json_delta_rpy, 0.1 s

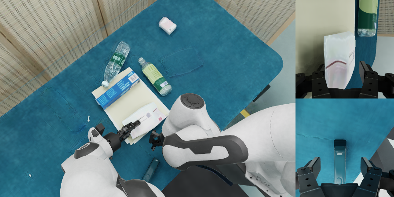R 298 55 105, -15 40 -91, -94 -35 0, 60. L 454 68 49, 1 -91 -42, 1 -42 91, 45. Camera 277 148 1040, 23 -19 -95, -64 -77 0

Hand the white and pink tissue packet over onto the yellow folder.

{"right": {"position": {"x": -0.1, "y": 0.4, "z": -0.9}}, "left": {"grip": 0.52}}
